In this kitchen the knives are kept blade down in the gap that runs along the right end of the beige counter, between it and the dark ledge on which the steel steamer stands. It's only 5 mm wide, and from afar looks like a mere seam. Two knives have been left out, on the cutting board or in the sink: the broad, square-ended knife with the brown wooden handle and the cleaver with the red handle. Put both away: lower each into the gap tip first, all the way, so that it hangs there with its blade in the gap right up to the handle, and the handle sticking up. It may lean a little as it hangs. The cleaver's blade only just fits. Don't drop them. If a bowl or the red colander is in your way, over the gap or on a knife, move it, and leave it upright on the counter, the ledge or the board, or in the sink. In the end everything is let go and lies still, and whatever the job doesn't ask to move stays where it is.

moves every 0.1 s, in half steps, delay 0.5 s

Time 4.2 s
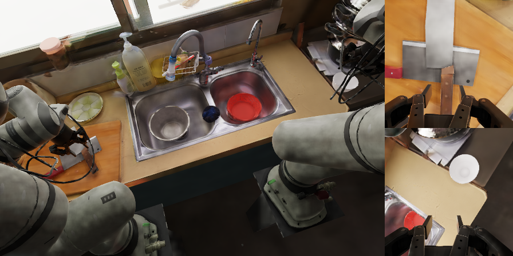C559 R635660394493595530566527430047e582540289 L366692341501600497578501562052e414541279

R556532508501524511500
R557532504502520509500
R548540512502518509500
R537548518502518507500
R535550515502514507500
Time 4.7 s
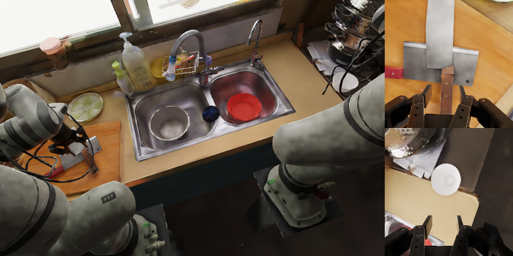C559 R648667395491595531549532419047e586540304 L366691341501600497578501562052e415541278

R524532512503508505500
R511522513
R501522511
R497532512
R501526511498502500500
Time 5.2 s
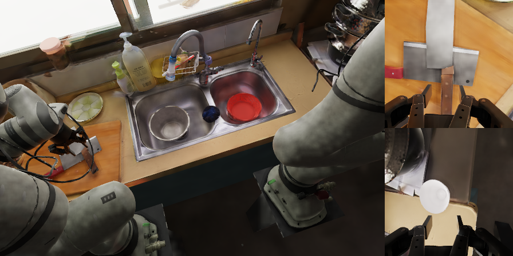C559 R660677396490593534531536412047e587543326 L366691341502600497578501562052e415541278

R502516509
R503514505
R503516505
R502516507
R500514508
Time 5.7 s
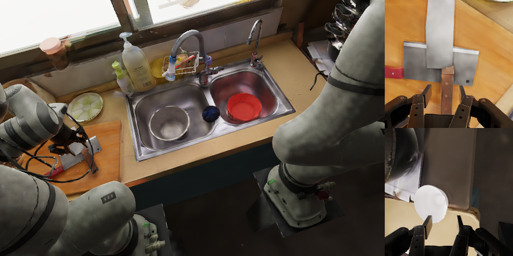C559 R662685399489593535528537411047e588548338 L366691341502600497578501562052e415541278

R500510506
R501506502
hold
hold
hold
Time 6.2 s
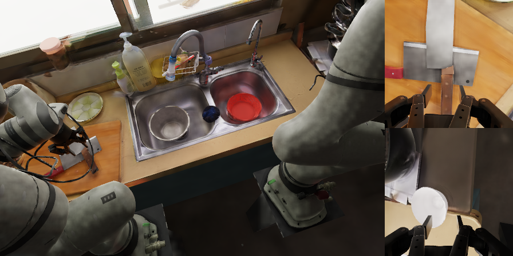C559 R662688401489593535527537411047e588549342 L366691341502600497578501562052e415541278

R502518509502502500492 L500518500499498498500
R500534515502502500492 L500532502
R502542517500500500494 L499538504
R501524511 L499520504
R501510511 L502512500
R499512504 L500514498
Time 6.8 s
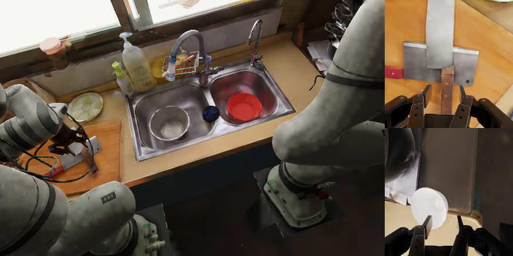C559 R662689401489593536527537411046e588550343 L366692341502600497578500563052e414541279

R497518505 L500520498
R499518506 L500518500
R502514509 L500512500
R500512506 L502512500
R501512504 L502512500
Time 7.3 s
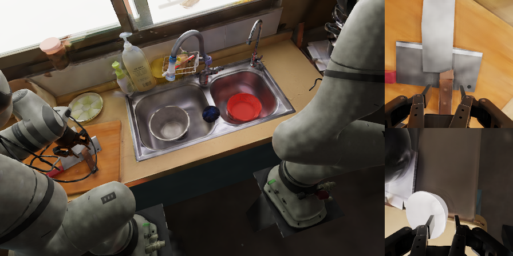C559 R662696404489593536527538411039e590555349 L366698341503600496578500563052e411544285

R499510504 L502508500
R501506504 L500504500
R502504500500500500461 L500502500502500500460
R502502500500500500461 L500502500500500500460
R502500500500500500463 L500502500500500500460
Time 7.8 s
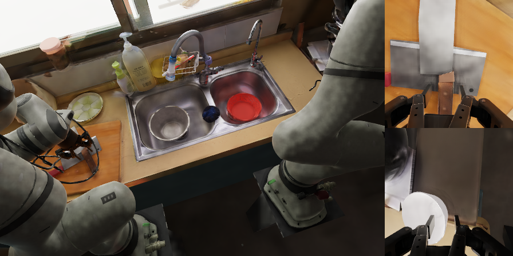C559 R661700405489593536527538411039e590557352 L366702341503600496578500563052e409545288

R500500500500500500473 L500500500500500500462
R500502500500500500482 L500498500500500500471
R500502500500500500491 L502498500500500500471
R500502498500500500494 L502498500500500500471
R499502498498500500494 L500498498
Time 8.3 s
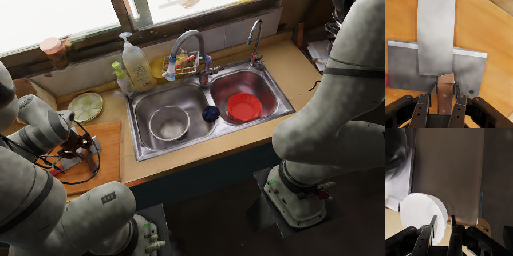C559 R661700406489593536527538411022e591557353 L366703341502600497578500563034e408545289

R499504498498500500494
hold
hold
hold
hold
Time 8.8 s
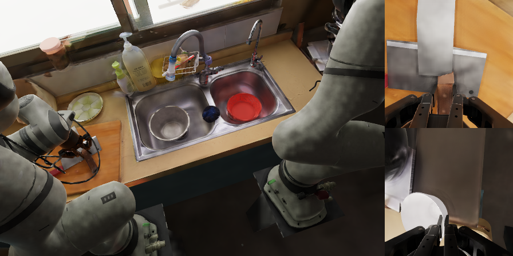C559 R661700406489592536527538411006e591557353 L366703341502600497578500563029e408545289

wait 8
R499488498
R499474498
R475456494
R449448489
R427464486
R425484485
R444500486
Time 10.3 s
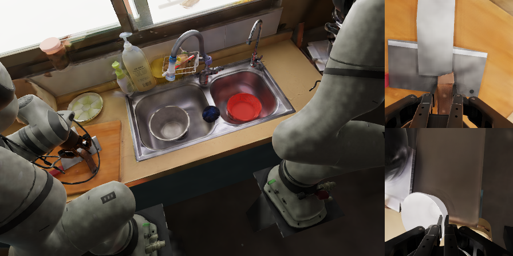C559 R661699406489593536527537411005e590556351 L366703341502600497578500563029e408545288

R444496492
R438492493
R439494489
R442496492
R450498495
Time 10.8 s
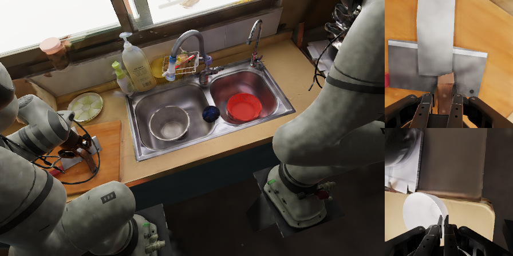C559 R646693402489593535527536411005e585547339 L366703341502600497578500563029e408545288

R450498494
R466498496
R482504499
R487512501
R487518501
